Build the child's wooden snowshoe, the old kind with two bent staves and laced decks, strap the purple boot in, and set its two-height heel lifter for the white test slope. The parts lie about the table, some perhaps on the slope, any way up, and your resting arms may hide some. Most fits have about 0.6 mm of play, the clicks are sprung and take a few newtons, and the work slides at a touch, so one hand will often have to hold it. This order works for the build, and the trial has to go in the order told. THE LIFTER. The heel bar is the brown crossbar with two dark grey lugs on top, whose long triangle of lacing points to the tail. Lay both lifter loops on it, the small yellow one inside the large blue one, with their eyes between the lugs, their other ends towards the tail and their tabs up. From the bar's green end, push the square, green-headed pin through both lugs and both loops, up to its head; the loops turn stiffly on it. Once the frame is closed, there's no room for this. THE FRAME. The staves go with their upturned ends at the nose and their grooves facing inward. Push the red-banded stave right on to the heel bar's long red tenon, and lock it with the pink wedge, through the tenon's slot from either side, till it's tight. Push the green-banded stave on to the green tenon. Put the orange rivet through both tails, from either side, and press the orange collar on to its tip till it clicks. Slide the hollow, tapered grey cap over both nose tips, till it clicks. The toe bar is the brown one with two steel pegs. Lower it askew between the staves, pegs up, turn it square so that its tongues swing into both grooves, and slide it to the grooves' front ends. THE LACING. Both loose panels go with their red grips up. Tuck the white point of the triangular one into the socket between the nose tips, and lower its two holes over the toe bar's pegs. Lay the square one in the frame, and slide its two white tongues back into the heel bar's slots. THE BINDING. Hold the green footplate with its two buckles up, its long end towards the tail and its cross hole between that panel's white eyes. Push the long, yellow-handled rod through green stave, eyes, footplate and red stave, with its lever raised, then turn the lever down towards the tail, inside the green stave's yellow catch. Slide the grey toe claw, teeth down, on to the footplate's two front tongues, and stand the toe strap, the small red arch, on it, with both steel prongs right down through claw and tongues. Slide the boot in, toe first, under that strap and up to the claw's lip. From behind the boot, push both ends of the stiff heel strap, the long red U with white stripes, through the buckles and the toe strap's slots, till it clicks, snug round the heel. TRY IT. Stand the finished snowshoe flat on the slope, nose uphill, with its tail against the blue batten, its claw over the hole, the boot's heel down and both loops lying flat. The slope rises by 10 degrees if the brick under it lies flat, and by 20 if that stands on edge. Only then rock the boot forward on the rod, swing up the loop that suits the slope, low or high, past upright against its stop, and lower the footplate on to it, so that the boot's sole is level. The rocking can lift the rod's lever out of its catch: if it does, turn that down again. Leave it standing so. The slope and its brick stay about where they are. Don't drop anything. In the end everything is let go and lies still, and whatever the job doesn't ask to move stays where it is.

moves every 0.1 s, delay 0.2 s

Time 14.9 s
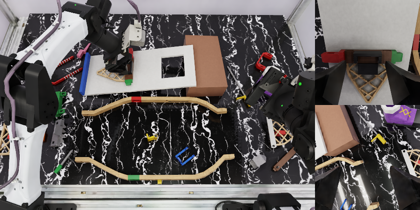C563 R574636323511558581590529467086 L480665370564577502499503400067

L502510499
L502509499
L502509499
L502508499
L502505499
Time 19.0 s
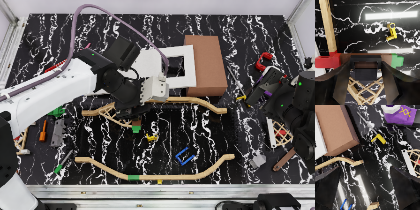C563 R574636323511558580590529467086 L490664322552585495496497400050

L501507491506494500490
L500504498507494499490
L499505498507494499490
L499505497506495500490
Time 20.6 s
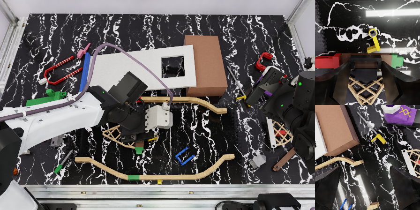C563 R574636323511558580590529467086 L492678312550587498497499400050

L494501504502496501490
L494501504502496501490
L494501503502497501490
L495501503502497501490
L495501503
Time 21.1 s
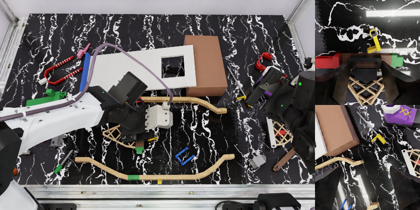C563 R574636323511558580590529467086 L492678312550586499499500400050

L495501503
L495501503
L495501502
L496501502
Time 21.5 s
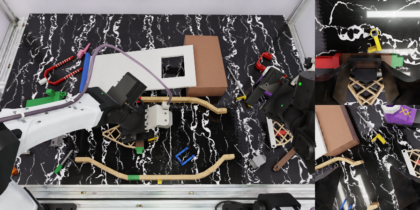C563 R574636323511558580590529467086 L492678312551586500500500400050

L497501501
L497501501
L497501501
R515507492491495496500 L497501501501501501514
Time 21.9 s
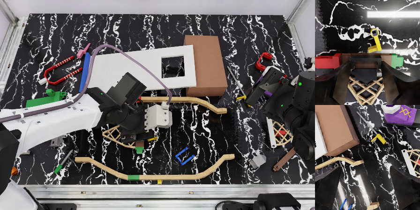C563 R574636323511558580590529467086 L492678313551586500500500400050

R530515483483489492500 L498501500501501501513
R546522474473483488500 L498501500500501501512
R549521469469476486500 L498502495
R538515472472473487500 L493493495
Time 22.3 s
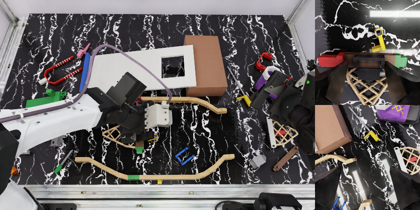C563 R583641320514568572591520464086 L492678314550586503501503400062

R528512474476474489500 L489485495
R512505482485479493500 L484475494
R504498490493485496500 L484464496498500500500
R499493496498491498500 L503465492497495502500
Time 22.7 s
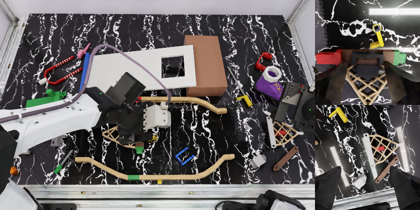C563 R595648312509585552598503478086 L488677313547588501500501400062

R499491499500495499500 L521469489495490504500
R500490501501497500500 L545479481492481510500
R500490502 L559488470487474515500
R500491502 L564498465486468518500
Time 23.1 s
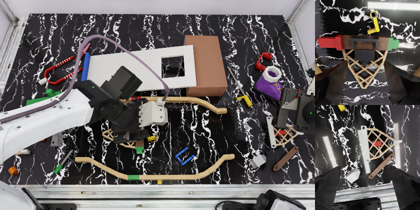C563 R595648310507586550599501485086 L489669311542591503506500400062

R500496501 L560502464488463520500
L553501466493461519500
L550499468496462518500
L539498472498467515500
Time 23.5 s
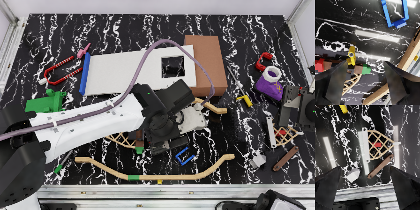C563 R595646311506585552599501487086 L511670301523597502530495405062

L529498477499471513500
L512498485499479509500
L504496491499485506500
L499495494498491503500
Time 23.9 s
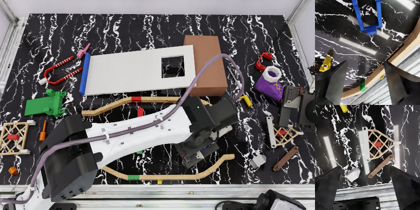C563 R595646311506586551599501487086 L523672294510599506552500415062

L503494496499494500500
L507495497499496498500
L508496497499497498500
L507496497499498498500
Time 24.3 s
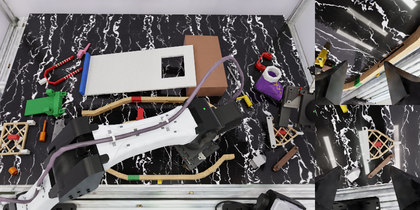C563 R595646311506586551599501487086 L521671293505600506557502418062

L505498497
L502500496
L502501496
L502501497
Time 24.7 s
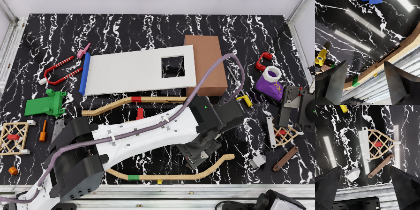C563 R595646311506586551599501487086 L522670293506600507559502419062

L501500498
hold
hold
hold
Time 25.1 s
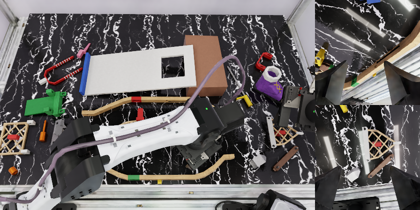C563 R595646311506586551599501487086 L522671293506600506559501419062

L513498507503496495471
L523498513507493491471
L524498514507493491479
L527499516508492490500
L526500517509492491500
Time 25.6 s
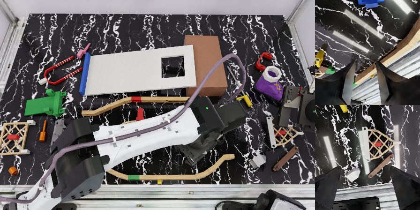C563 R595646311506586551599501487086 L525670293510599507561500421034

L526501517509491491500
L524500517509492491500
L522499515508493492500
L519499514508494493500
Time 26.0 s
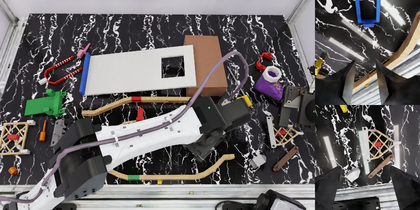C563 R595646311506586551599501487086 L532670296517598513567499425034

L518499514508495493500
L516499513507495494500
L516499512507495494500
L515499512507495495500
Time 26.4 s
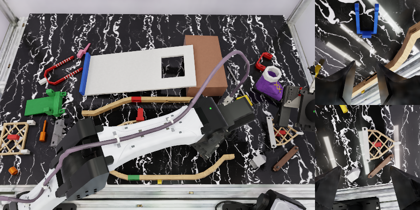C563 R595646311506586552599501487086 L535670298521596518570498428034

L513499512506496495500
L511499510506497496500
L509499509505498497500
L507499509505498497500
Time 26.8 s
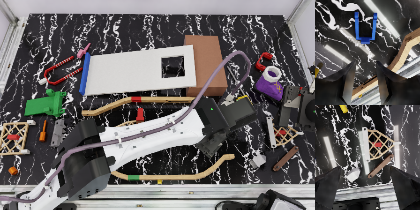C563 R595646311506585552599501487086 L537670300523595520571498430034

L507499508504498497500
L506499507504498498500
L505499506503499498500
L503500504
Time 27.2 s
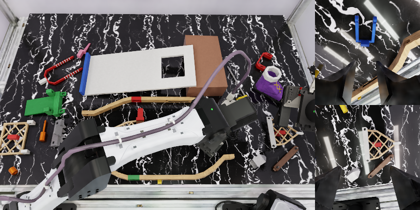C563 R595646311506585552599501487086 L538670301524594522572498431034

L502500503
hold
hold
hold
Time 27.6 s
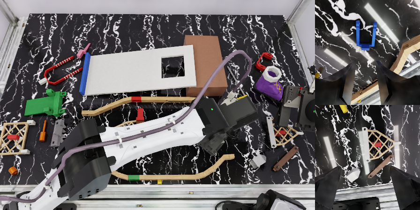C563 R595646311506585552599501487086 L540669302525594525573498431034

hold
hold
L498501499
hold
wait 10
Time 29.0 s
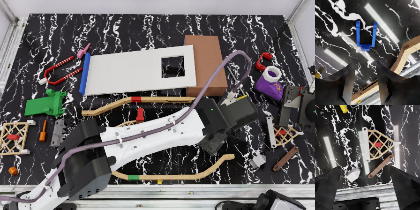C563 R595646311506585552599501487086 L539670302525594525573499431034

hold
L502507502500503501500
L503514503500505501500
L504517504499506502500
L505520505499505501500
L505519505499504501500
L507514505
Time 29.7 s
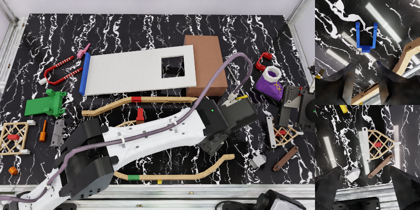C563 R595646311506585552599501487086 L539672302524594524570500429034

L508510506
L507508506
L507509506
L507510506
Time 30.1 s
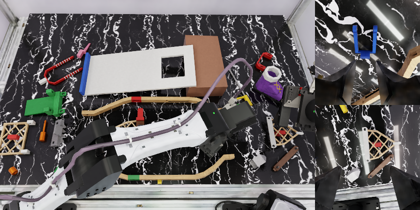C563 R595646311506585552599501487086 L540676302523595523569501427034

L507509506
L506507505
L505504505
L505502505
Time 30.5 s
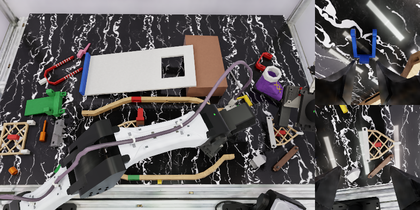C563 R595646311506585552599501487086 L541679302523595523568501427034

L505501505
L504501505
L504501504
L504499505
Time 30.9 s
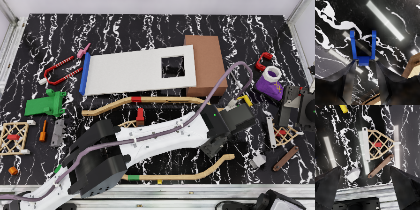C563 R595646311506585552599501487086 L541680302523595522568501427034

L504497504
L503496503
L502497501
hold
